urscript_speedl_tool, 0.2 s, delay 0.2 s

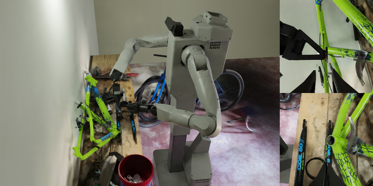R -160 1093 1435, 10 82 -56, -99 2 -16, 3. L -83 1092 1415, -93 14 33, 6 97 -25, 24. Camera 1332, 0 56 83, 100 0 0

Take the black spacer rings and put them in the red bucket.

speedl(in_tool([0.001, 0.001, -0.002, 0.00, 0.00, 0.00]), a=5) # right
rq_move(255) # right
speedl(in_tool([0.001, 0.001, 0.036, 0.00, -0.02, 0.00]), a=5) # left
rq_move(185) # left
